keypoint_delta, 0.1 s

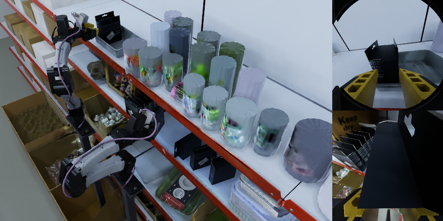R -76 970 963, 41 49 77, 88 0 -47, 30. L -390 686 1442, 75 6 66, 65 11 -75, 44. Camera 1118, 0 67 75, 100 0 0

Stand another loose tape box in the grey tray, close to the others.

R468479494443505500394502545 L494500468521514463502508507
